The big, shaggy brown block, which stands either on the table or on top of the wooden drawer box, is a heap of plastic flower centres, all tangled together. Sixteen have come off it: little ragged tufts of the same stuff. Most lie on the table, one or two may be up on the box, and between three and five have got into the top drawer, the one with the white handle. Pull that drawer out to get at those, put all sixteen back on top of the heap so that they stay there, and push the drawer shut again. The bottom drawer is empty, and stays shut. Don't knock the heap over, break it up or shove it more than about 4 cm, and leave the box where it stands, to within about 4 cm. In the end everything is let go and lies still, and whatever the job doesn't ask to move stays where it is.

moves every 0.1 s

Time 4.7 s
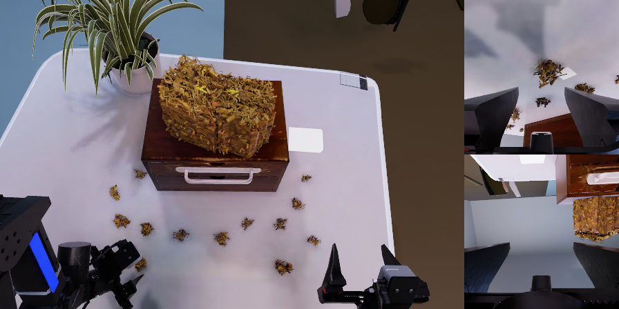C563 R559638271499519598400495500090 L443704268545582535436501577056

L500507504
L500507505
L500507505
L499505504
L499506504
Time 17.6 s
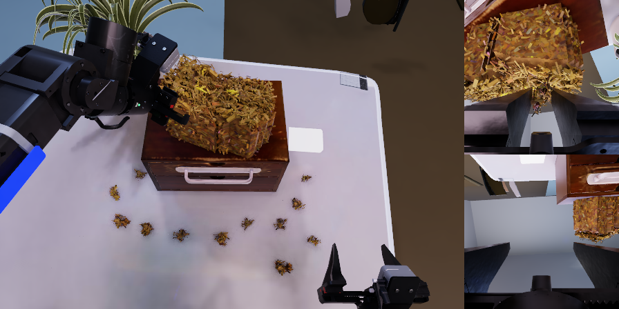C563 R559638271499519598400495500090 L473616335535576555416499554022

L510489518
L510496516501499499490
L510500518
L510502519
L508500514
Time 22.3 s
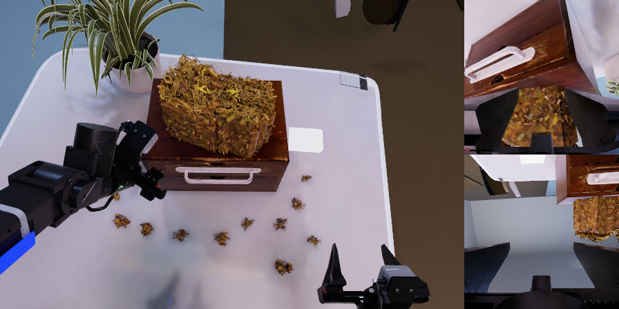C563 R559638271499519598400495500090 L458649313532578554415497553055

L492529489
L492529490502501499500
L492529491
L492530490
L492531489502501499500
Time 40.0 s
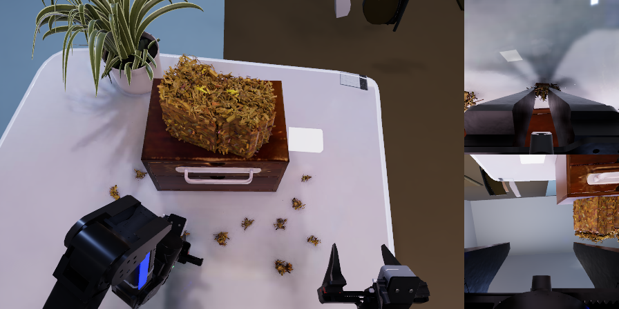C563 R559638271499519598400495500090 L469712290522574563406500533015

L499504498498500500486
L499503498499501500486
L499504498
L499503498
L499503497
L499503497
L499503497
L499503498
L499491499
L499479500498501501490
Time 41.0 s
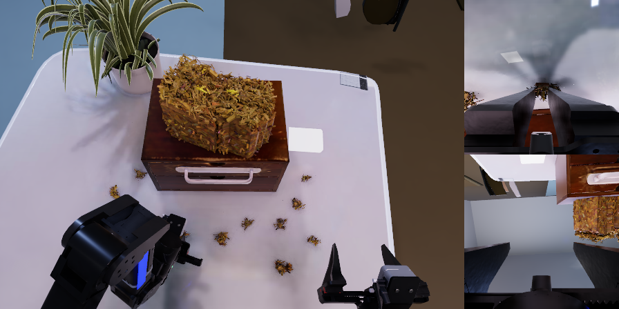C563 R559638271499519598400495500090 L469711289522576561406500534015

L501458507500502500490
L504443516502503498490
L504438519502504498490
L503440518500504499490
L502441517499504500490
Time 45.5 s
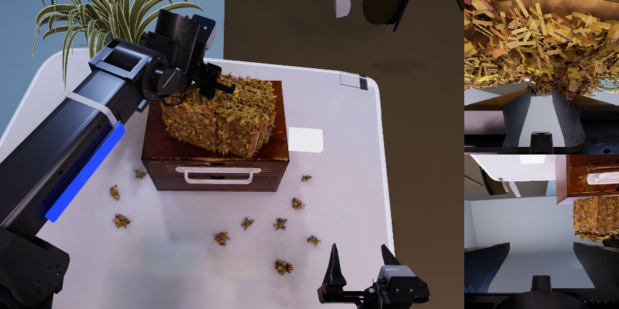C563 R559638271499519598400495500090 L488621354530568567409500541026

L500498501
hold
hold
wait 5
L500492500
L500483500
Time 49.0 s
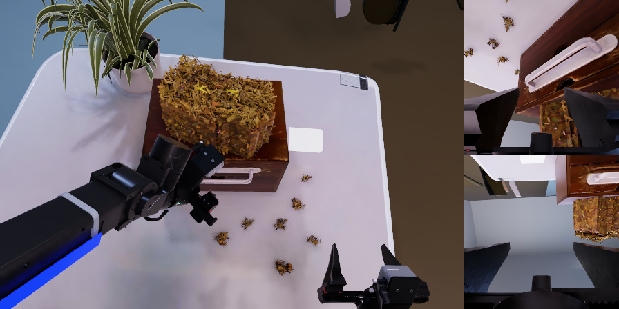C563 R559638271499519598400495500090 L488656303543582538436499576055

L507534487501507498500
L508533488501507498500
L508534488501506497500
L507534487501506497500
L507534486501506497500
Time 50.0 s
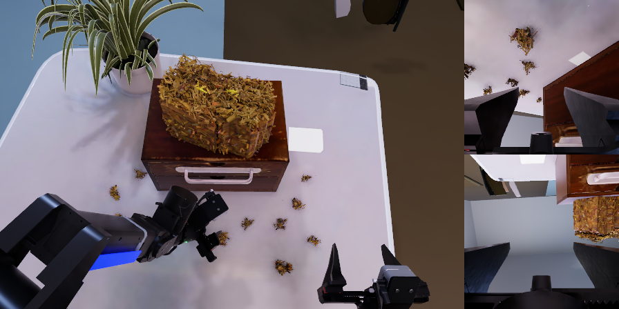C563 R559638271499519598400495500090 L492690292553579532448500585055

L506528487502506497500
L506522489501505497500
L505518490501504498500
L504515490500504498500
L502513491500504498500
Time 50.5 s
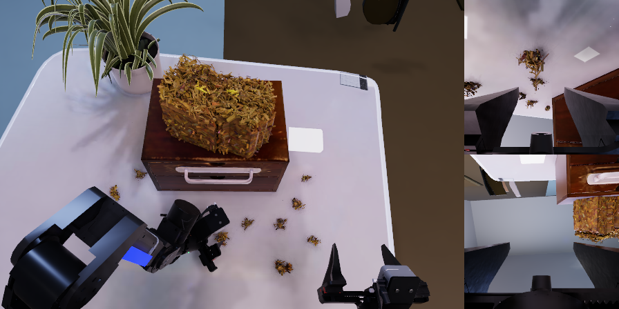C563 R559638271499519598400495500090 L494700289557576531452500588055

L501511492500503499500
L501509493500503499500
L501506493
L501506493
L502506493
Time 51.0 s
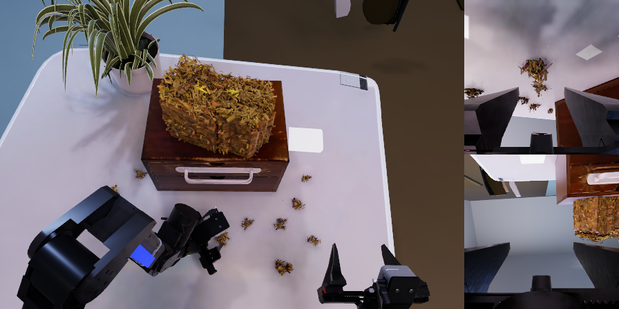C563 R559638271499519598400495500090 L495704288558576531453500588055

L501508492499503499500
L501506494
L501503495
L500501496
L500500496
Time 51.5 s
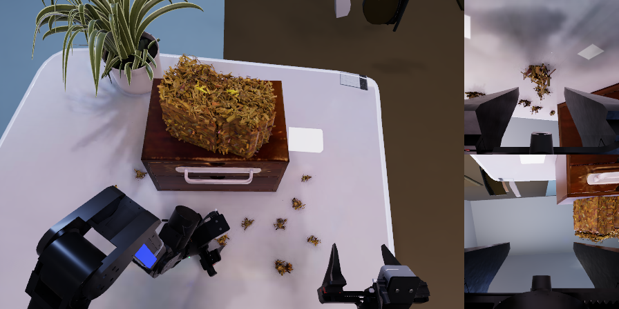C563 R559638271499519598400495500090 L495705287558575530454500589055

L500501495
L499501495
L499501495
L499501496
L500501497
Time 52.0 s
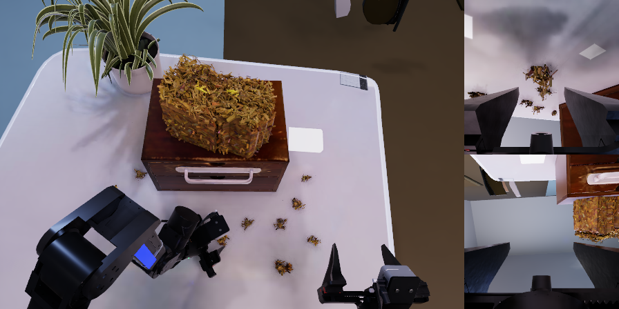C563 R559638271499519598400495500090 L495705286559575529455501589055

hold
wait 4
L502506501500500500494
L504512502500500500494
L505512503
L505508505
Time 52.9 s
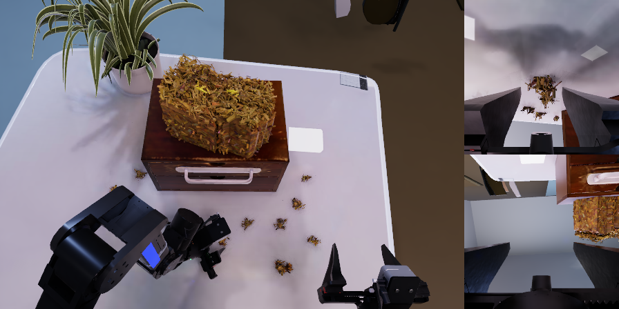C563 R559638271499519598400495500090 L496710286559576528456501590050

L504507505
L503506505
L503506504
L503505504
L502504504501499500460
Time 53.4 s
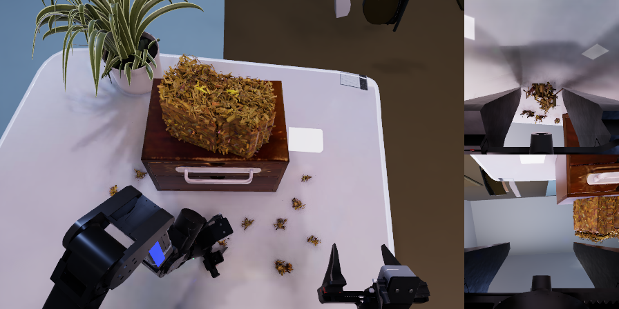C563 R559638271499519598400495500090 L498712287560575528457501590043

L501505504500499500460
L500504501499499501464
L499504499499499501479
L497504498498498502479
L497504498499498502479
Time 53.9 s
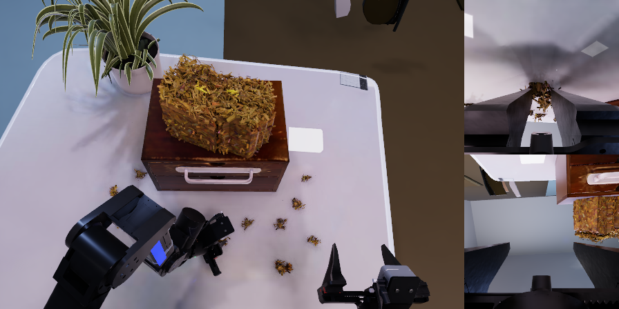C563 R559638271499519598400495500090 L499712288561574529457500590022

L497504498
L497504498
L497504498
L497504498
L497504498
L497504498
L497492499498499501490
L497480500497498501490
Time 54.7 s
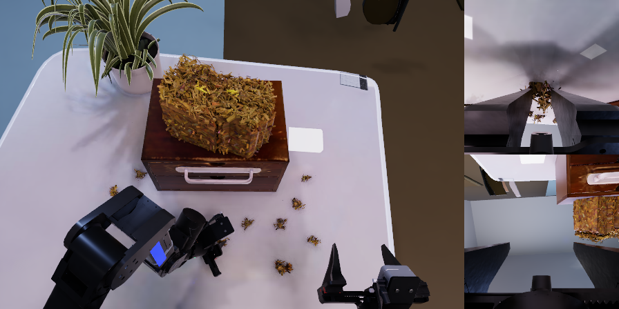C563 R559638271499519598400495500090 L498712287559576528455501589022

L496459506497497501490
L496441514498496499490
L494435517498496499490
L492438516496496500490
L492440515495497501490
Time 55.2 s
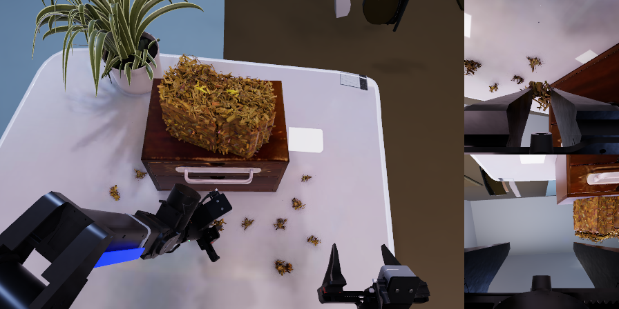C563 R559638271499519598400495500090 L495685293555578529450504586022

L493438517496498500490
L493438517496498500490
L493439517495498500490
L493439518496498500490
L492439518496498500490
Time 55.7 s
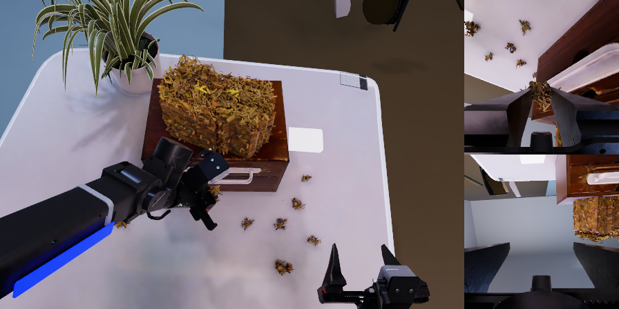C563 R559638271499519598400495500090 L492657302552581526445509583022

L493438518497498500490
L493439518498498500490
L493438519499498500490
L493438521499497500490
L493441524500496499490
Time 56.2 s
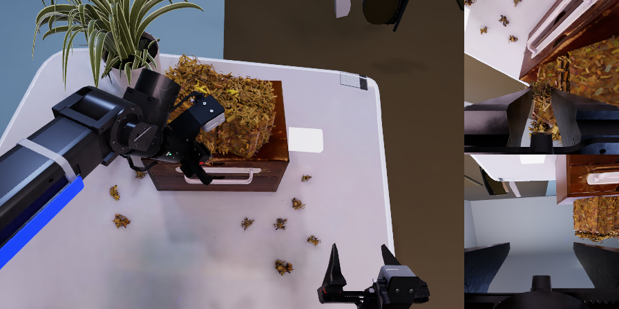C563 R559638271499519598400495500090 L489629314550582527440509580022

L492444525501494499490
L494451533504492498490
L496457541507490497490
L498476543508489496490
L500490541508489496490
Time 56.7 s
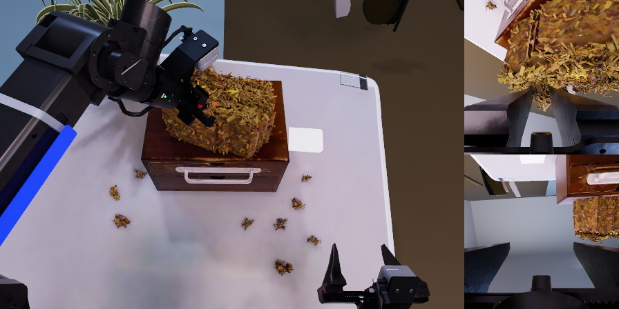C563 R559638271499519598400495500090 L488612330548578540431506572021

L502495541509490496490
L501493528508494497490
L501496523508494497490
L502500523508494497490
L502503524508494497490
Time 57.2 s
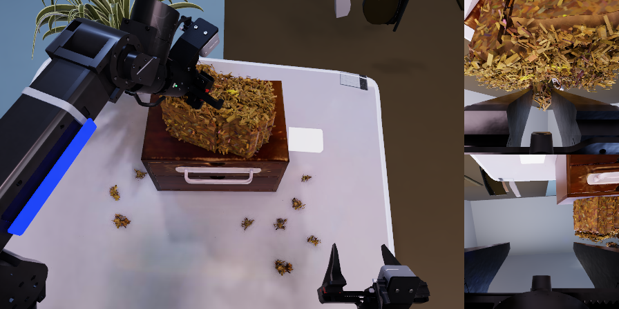C563 R559638271499519598400495500090 L489615342545574551423503564021

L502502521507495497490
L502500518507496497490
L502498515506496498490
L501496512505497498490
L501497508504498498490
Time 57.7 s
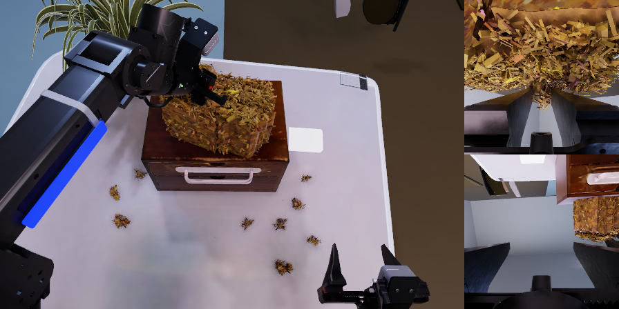C563 R559638271499519598400495500090 L489619347543570556420501560021

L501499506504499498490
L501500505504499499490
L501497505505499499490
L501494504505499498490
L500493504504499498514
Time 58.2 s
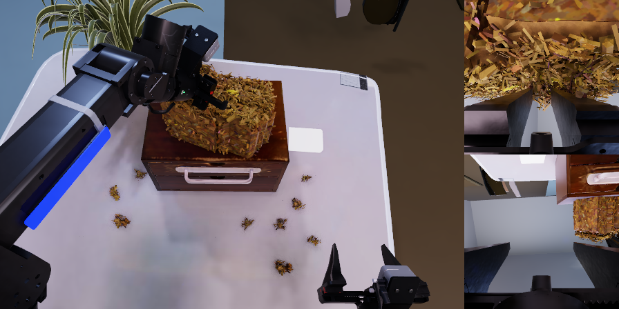C563 R559638271499519598400495500090 L490622348543569558419501559022

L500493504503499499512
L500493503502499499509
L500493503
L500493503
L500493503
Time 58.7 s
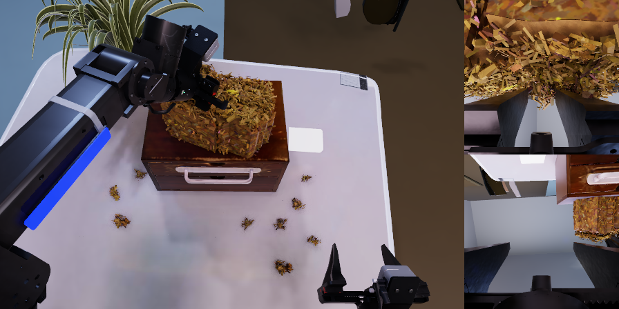C563 R559638271499519598400495500090 L490622348543569559419501558032

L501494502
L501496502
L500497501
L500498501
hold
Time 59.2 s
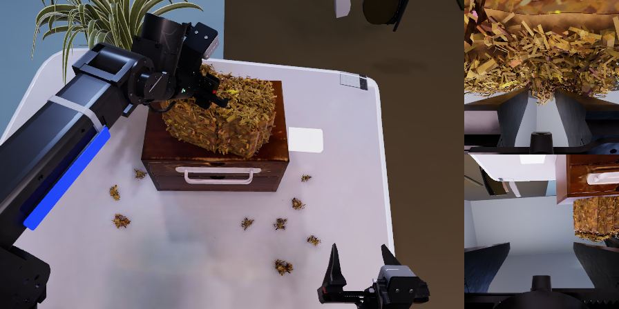C563 R559638271499519598400495500090 L490621348543568560419500558032

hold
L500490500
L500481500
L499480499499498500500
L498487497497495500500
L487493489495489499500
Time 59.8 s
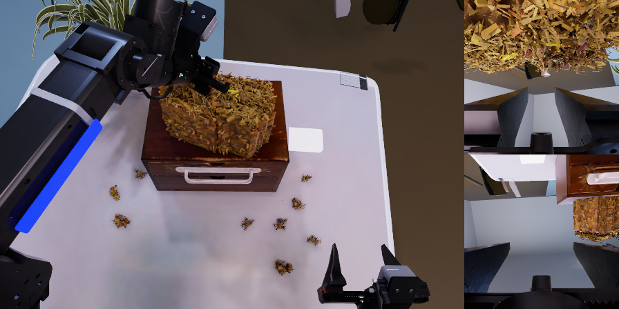C563 R559638271499519598400495500090 L489611348541566562416501555032

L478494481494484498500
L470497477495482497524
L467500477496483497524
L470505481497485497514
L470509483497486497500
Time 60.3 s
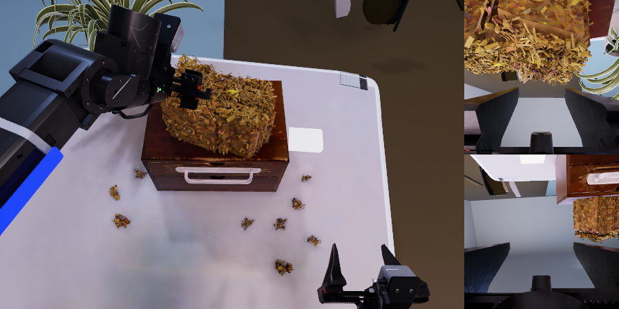C563 R559638271499519598400495500090 L477610338528569566406507533055

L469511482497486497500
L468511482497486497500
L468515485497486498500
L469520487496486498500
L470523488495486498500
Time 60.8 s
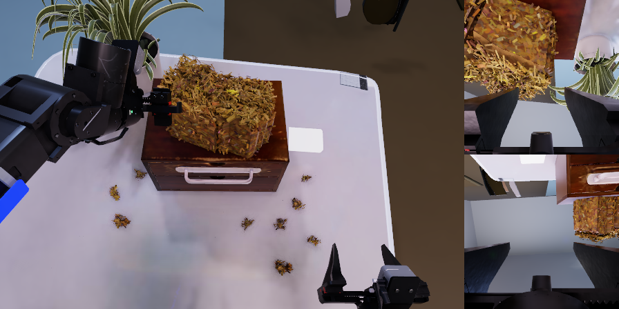C563 R559638271499519598400495500090 L462617331517573567401512511055

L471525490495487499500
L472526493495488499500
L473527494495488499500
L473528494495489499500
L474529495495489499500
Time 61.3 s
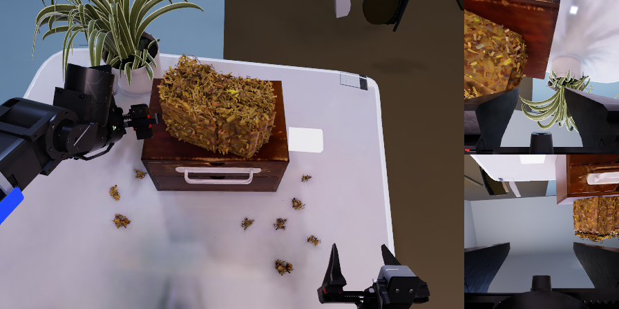C563 R559638271499519598400495500090 L449629328506578562401514492056

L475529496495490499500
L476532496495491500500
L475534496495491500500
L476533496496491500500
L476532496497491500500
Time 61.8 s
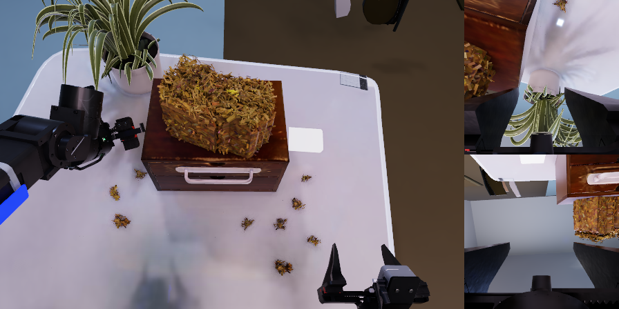C563 R559638271499519598400495500090 L438643327499582557404514477056

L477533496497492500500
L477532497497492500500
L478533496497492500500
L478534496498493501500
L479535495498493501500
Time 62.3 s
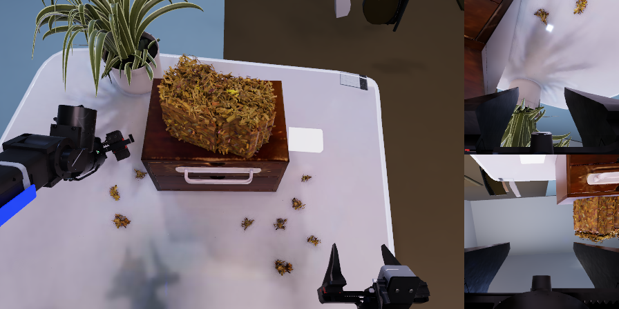C563 R559638271499519598400495500090 L429658326493584553407514465056

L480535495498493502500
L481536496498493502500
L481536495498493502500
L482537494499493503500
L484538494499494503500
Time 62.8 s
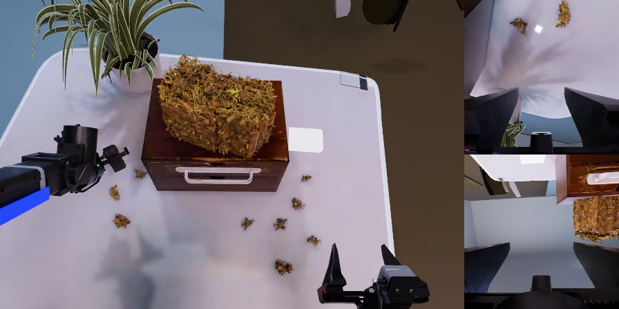C563 R559638271499519598400495500090 L421675325485585551411511456056

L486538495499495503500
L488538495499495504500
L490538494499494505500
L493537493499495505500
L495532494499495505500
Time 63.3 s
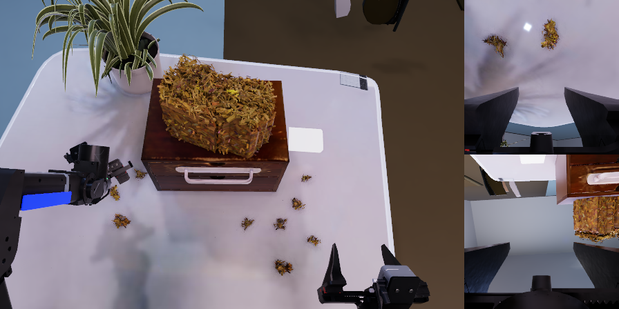C563 R559638271499519598400495500090 L417692324477584549414506450056

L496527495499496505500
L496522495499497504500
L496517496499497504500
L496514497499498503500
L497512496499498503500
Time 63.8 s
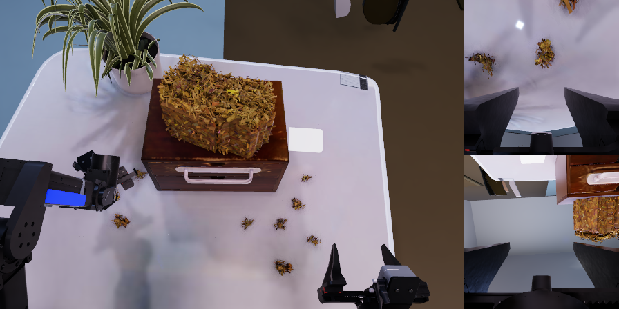C563 R559638271499519598400495500090 L416701323472584547415502447056

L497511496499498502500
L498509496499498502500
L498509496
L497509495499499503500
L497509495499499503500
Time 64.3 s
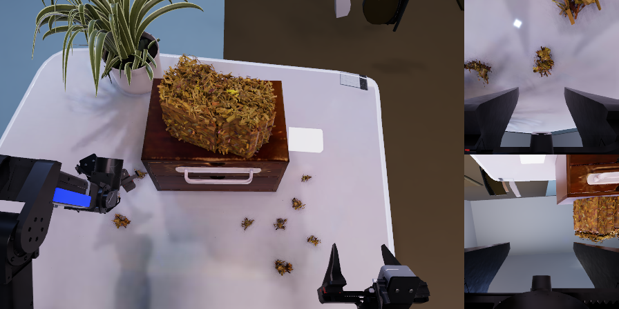C563 R559638271499519598400495500090 L416704323470583547416501446056

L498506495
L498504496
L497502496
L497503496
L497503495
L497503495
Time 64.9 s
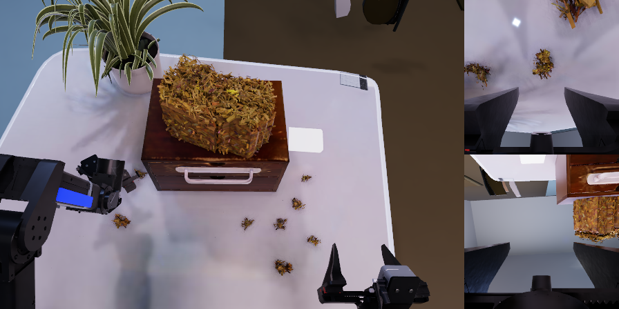C563 R559638271499519598400495500090 L416705323469582548416500445056

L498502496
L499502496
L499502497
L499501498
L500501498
